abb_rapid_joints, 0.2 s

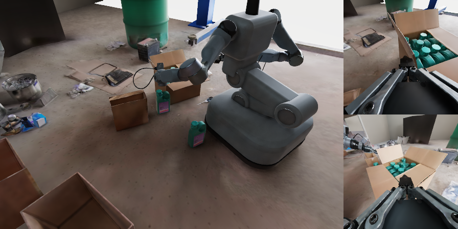R joints -101 62 9 133 2 -16 -12, 297 19 362, 67 66 -34, 71 -71 1, 0. L joints 122 -27 -58 -103 -53 -2 23, 406 404 314, 77 -39 -50, -45 -89 0, 0. Camera -709 1080 1105, 60 -43 -68, -58 -81 0
T_ROB_R: MoveAbsJ [-101.3,61.9,9.0,133.4,1.6,-15.6,-12.3], vmax, fine, tool0;
T_ROB_R: g_MoveTo 0.0;
T_ROB_L: MoveAbsJ [122.0,-27.0,-57.5,-103.0,-53.0,-2.5,22.9], vmax, fine, tool0;
T_ROB_L: g_MoveTo 0.0;

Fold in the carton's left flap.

T_ROB_L: MoveAbsJ [122.8,-29.3,-56.4,-111.9,-50.5,0.9,16.8], vmax, fine, tool0;
T_ROB_L: g_MoveTo 0.2;
